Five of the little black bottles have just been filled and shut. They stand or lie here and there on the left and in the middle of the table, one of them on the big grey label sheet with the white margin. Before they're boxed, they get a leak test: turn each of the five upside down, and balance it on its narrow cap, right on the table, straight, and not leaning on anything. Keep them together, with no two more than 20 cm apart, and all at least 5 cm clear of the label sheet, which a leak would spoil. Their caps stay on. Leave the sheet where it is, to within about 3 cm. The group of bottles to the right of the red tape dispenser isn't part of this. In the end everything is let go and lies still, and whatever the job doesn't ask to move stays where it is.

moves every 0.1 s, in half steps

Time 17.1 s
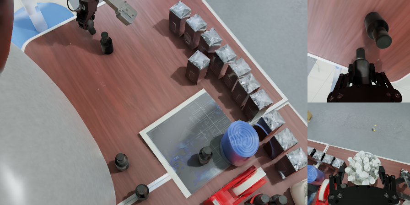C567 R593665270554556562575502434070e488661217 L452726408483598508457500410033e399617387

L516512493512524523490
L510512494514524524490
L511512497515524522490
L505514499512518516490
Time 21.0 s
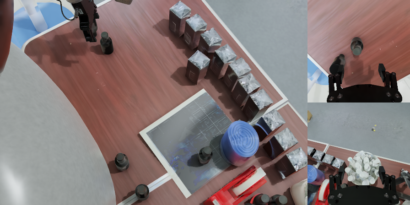C567 R593665270554556562575502434070e488661217 L459711393517599500499500400069e383602384

L487502474500474479500
L491502472501474478500
L488506472503472479500
L489510471503472479500
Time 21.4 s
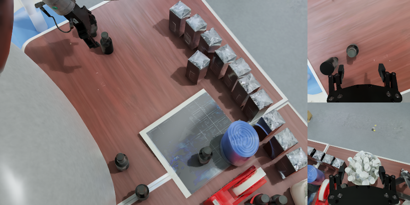C567 R593665270554556562575502434070e488661217 L460711389535593508521500402069e380594384

L490512469505474480500
L490514469506474481500
L490516469505472480500
L493520468506472478500
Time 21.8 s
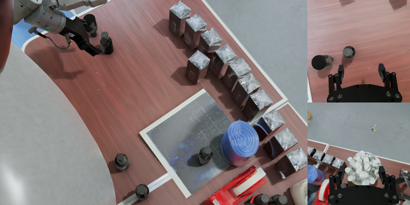C567 R593665270554556562575502434070e488661217 L460712385546586520538501408069e380594383

L493524473507472479500
L495528472509474480500
L494530478511472481500
L493532480511472481500
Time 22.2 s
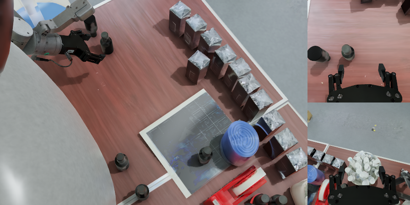C567 R593665270554556562575502434070e488661217 L460716382555573541559501419069e379608380

L496532484513472482500
L495532485513472482500
L496530486514472483500
L497530489515472486500
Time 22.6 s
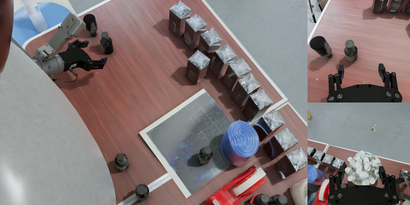C567 R593665270554556562575502434070e488661217 L459721381554559560574501433069e379626372

L499526490515472486500
L499520495518470485500
L500516500520470486500e506576418
L500516500520470486500e504572408
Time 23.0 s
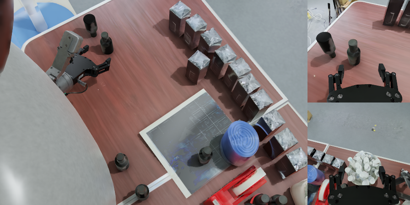C567 R593665270554556562575502434070e488661217 L460724381545543578586501449069e382641358

L492516502519468488500
L495514504519470490500
L501510510517476494500e523548419
L506508510515480495500e520538421
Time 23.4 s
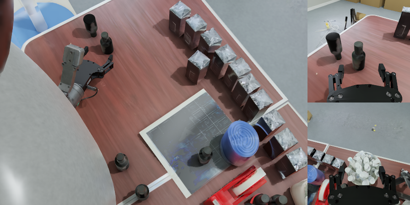C567 R593665270554556562575502434070e488661217 L460725383533528590594500466069e386652343

L491510504505486499500
L496506500
L495502501
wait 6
L507508511
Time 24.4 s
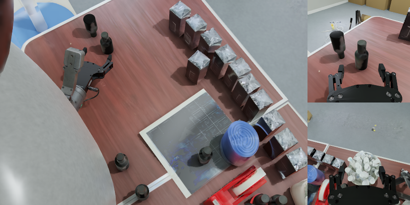C567 R593665270554556562575502434070e488661217 L460727383529527592595500470069e388655338

L515516522
L521518535e515512478
L520520541e515512474
L506520533
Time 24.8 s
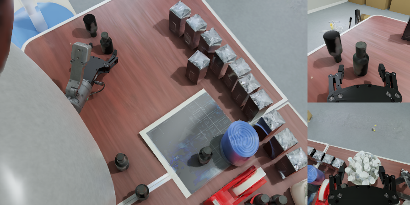C567 R593665270554556562575502434070e488661217 L463731390529527592595500470069e391656336

L509514528
L511508520501500498487
L510506515501502498487e508506486
L509506512500502500491e505506482
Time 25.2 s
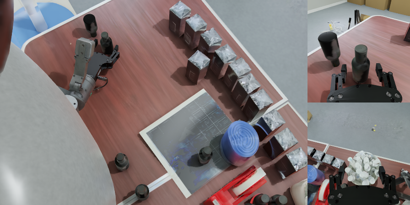C567 R593665270554556562575502434070e488661217 L464733394530526592595500469058e393657335

L500506507
L503502502500500500460
L504500500500500500460
L504498500501500498460
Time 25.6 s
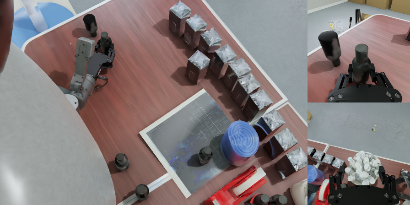C567 R593665270554556562575502434070e488661217 L464734395529526592595500470033e393658334

L503498499501500498468
L504498500500500500468
L503498499500500500468
L502488501497502501490
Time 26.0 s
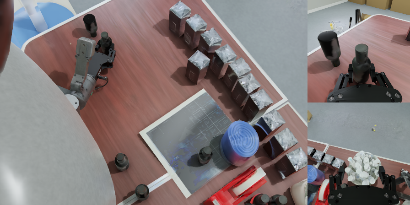C567 R593665270554556562575502434070e488661217 L465733395529527592595500470033e392657335

L502476501495502501490
L497468501483508506490
L497464498471512511490
L496470502483510506490e450468522
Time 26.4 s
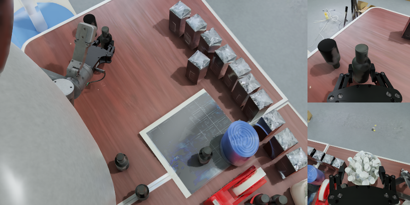C567 R593665270554556562575502434070e488661217 L465728395531540586594501466033e384652340

L499486502e482490499
L495502497
hold
hold
L500492488485506505490
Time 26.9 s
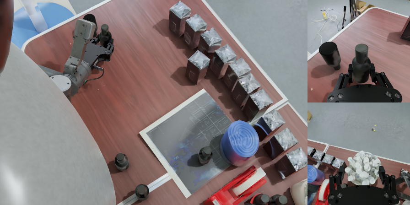C567 R593665270554556562575502434070e488661217 L464727395533541585593500464033e381651340

L501482478472512512490
L501488478470514513490
L502506476469514514490
L499510481470516515490
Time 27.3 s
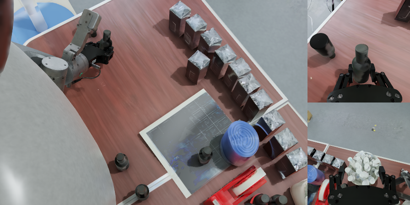C567 R593665270554556562575502434070e488661217 L465728389534566567589500454033e375643348

L501508487470516515490
L501508491471514518490
L503504495471514518490
L505502499472514516490
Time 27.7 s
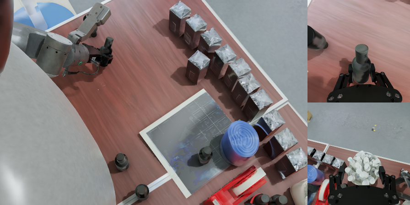C567 R593665270554556562575502434070e488661217 L464731385530584545584500445033e375638356

L506502501474514517490e513492526
L504502500475514520490e521500524
L504504500475514520490
L504504505476514521490
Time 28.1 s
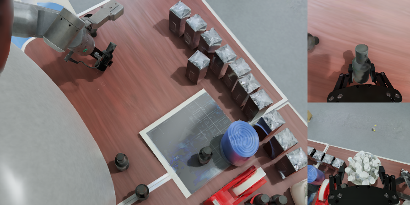C567 R593665270554556562575502434070e488661217 L464733382519595523577500436033e379638361

L506504506476512521490
L507506504475512523490
L506508501475514523490
L510508503477514524490
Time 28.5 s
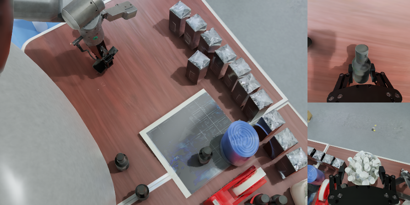C567 R593665270554556562575502434070e488661217 L463735381502600502570500428033e390641366

L507508504477512524490
L511508504477512524490
L508510507478514527490e587496538
L511508504485510519490e570486538
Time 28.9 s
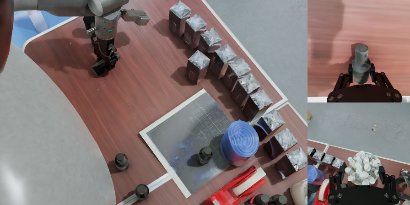C567 R593665270554556562575502434070e488661217 L463738380483597485563499422033e404643370

L505504515495506513490
L503506506497504505490
L502508501e511484518
L500500500
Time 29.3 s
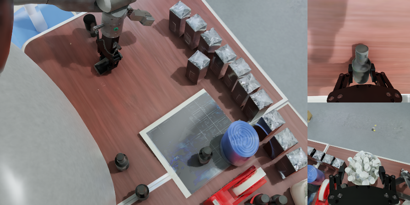C567 R593665270554556562575502434070e488661217 L465738381480597483561499421033e410641374

L500500500500500500490
hold
hold
hold
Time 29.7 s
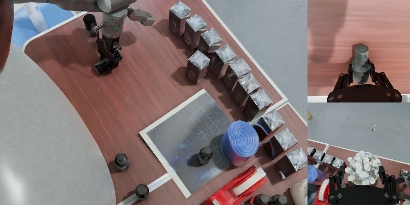C567 R593665270554556562575502434070e488661217 L465738381480597483561499421033e410640375

Le497506494
L497500501500500500517
L499500497500500500517
L501500498500500500515e506478522
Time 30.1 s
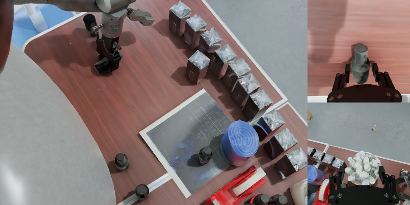C567 R593665270554556562575502434070e488661217 L465738381481597483561499421045e409641374

Le508472526
L496496511508502493500
L500500500512500484500
L492502493517498478500
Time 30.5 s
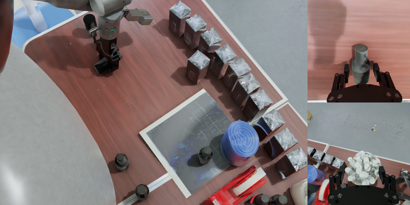C567 R593665270554556562575502434070e488661217 L465738382488599491561500421049e404636377

L492502493520498472500e435460513
L488502489519500471500e437456513
L485504489520502472500
L486506485519502471500
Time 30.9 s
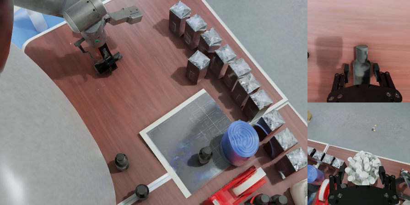C567 R593665270554556562575502434070e488661217 L466738382508599507562501421049e393630377

L485506482516502472500
L484506484518502473500
L488506481518502473500
L487508479516504472500
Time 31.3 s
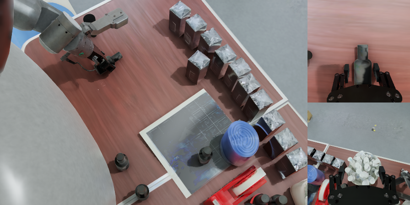C567 R593665270554556562575502434070e488661217 L465737383531592525562501421049e385626376

L487508479516504472500
L486508480518502473500
L489508480518504473500
L490510478516504472500
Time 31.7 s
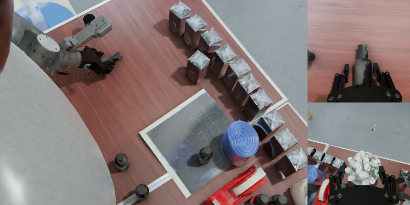C567 R593665270554556562575502434070e488661217 L465737383549577540562501421049e381628372

L491510479516504472500
L491510479516504472500
L493508480518504473500
L495508481519504471500e496542454
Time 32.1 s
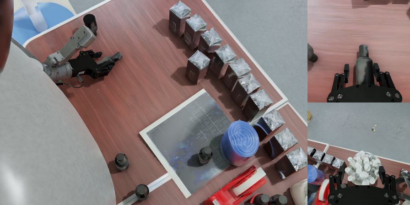C567 R593665270554556562575502434070e488661217 L464736382563558552562502422049e379634365

L498508480517506470500e499546449
L498510480513506477500
L503506483511506481500
L508502486505506487460
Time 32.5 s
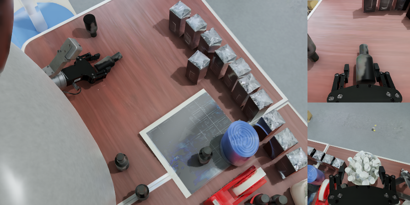C567 R593665270554556562575502434070e488661217 L462738382570542557563501422042e379641357

L508502486500506496460
L512482486498508499464
L512466486496512500468
L513452489489522507468
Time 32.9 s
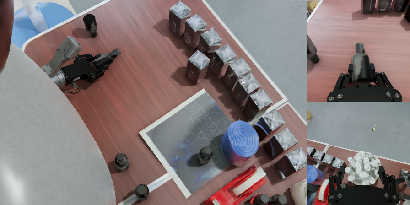C567 R593665270554556562575502434070e488661217 L463735381571543557562501422033e378640358

L509450492484528516468
L509464492491522508490
L506486490497512501490
L506498485497506498490
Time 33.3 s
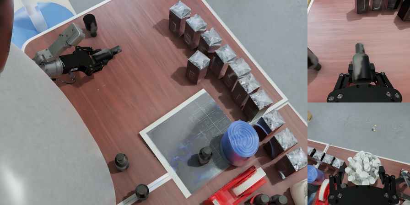C567 R593665270554556562575502434070e488661217 L463729382572552547554502416033e376629367

L506498485498506496490
L506498485498506496490
L504498484497506498490
L504498493
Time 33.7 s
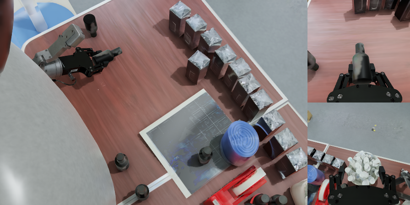C567 R593665270554556562575502434070e488661217 L464729381573552545552500415033e376629367

L503498495
L502498497
hold
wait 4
L504488509494512510490
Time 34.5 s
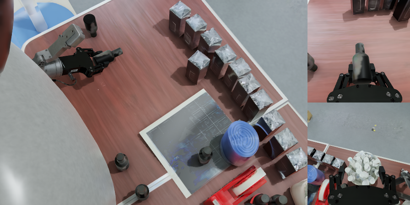C567 R593665270554556562575502434070e488661217 L464729380573554542550499413033e377627369

L507476520489522519490
L511470534492526523490
L513476533493526524490
L513480530494524522490
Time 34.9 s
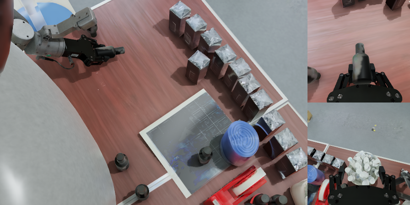C567 R593665270554556562575502434070e488661217 L465726384568569523533499406033e378614378

L512484528494524522490
L510488522495526525490
L512488523498524524490
L514488524498524524490
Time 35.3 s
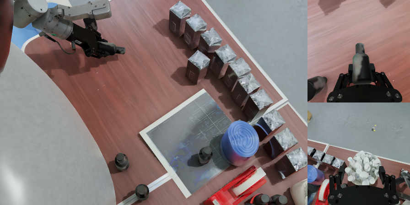C567 R593665270554556562575502434070e488661217 L466725386556582507515499401033e380608381

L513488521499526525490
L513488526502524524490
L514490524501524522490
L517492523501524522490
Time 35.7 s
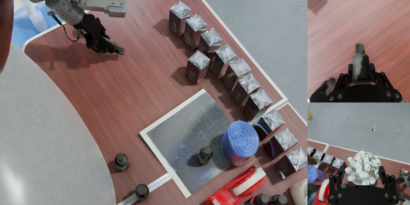C567 R593665270554556562575502434070e488661217 L466724389541591498497499400033e382608382

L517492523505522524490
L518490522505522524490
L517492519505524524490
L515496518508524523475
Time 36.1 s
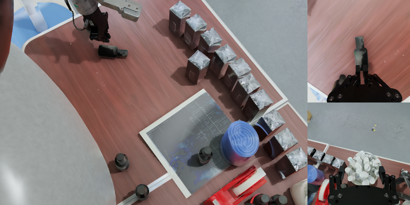C567 R593665270554556562575502434070e488661217 L467723393519598495477500403003e389614384

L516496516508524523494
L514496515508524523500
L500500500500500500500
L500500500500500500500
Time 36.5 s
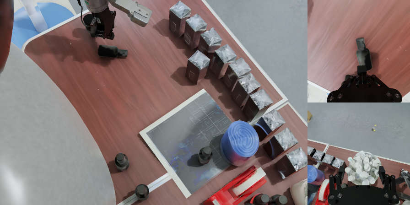C567 R593665270554556562575502434070e488661217 L468723394510599496467500406000e394617385

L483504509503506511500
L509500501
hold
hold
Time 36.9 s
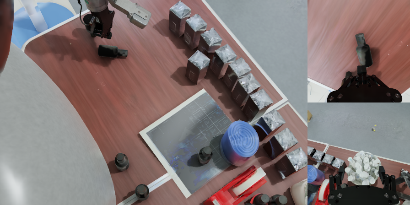C567 R593665270554556562575502434070e488661217 L468723394507600497465499406000e395618385

hold
L499502502502500501540
L499500502502500501540
L491512492502494501540
L482524483501488503540
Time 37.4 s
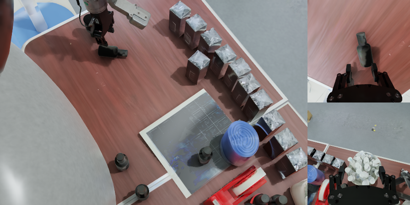C567 R593665270554556562575502434070e488661217 L466725394506600498468500405048e395619385

L483540481500484507528
L493550489502480508515
L500548493500478507500
L499542495499478506500
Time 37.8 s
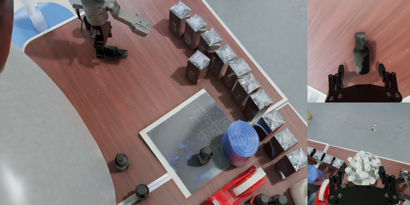C567 R593665270554556562575502434070e488661217 L465734392501600500482500402069e398625382

L501524498500488504500
L499516497499496502487
L500516500500496500487
L500514500502498501491
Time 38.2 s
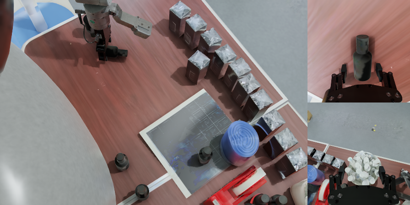C567 R593665270554556562575502434070e488661217 L465738392500600500487500401058e399629381

L501510498
L500506500500500500460
L500504500500500500460
L498482499500500500460
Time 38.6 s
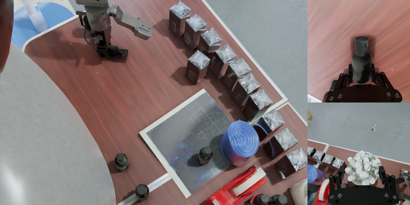C567 R593665270554556562575502434070e488661217 L465739392500600500487500401032e400629381

L498462499500502500469e491470516
L500470504500502500468e495474513
L502488508503502499468
hold
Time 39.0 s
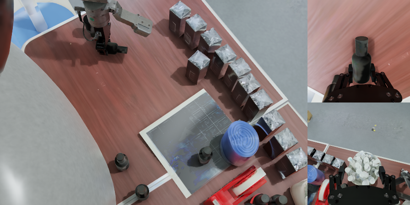C567 R593665270554556562575502434070e488661217 L465734392500600500486500401033e399626383

hold
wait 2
L500476493500508500490
L498454483500516500490
L500480468500520500490
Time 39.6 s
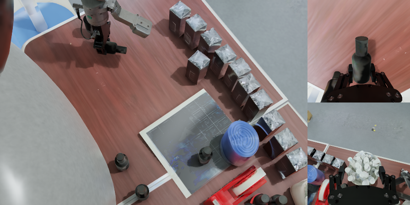C567 R593665270554556562575502434070e488661217 L465729390500600501478501402033e397623384

L499514453500520500490
L499534453499520502490
L500538468499520502490
L500532484499514502490
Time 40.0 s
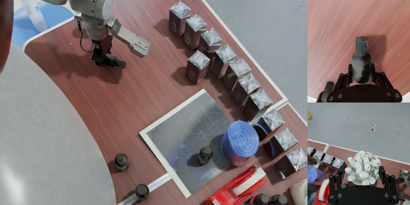C567 R593665270554556562575502434070e488661217 L465735382499600501465501406033e399625383

L500524496500510500490
L501516498
L499512497
L501506498500500500517
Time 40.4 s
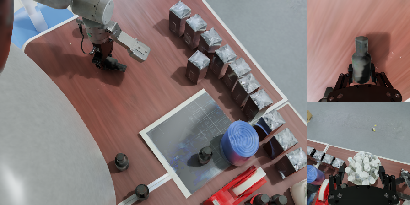C567 R593665270554556562575502434070e488661217 L465738382500600501462501407033e400626383

L498504499500500500517
L498502499500500500514
hold
L500502500496500491500
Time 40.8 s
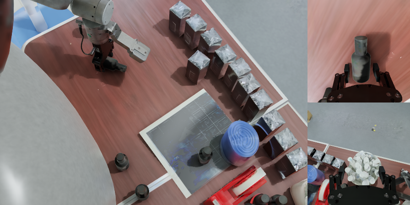C567 R593665270554556562575502434070e488661217 L465738382502600500462501408048e399626383

L500502500492500482500e475476504
L492500502489500475500e461468503
L490500501487500470500
L487502502486498469500
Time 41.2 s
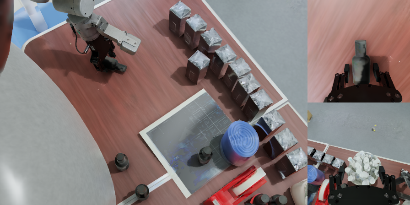C567 R593665270554556562575502434070e488661217 L467738381524597491462501408048e392621383

L486504504487500470500
L487504506487500470500
L486504504486498469500
L486506504487498470500
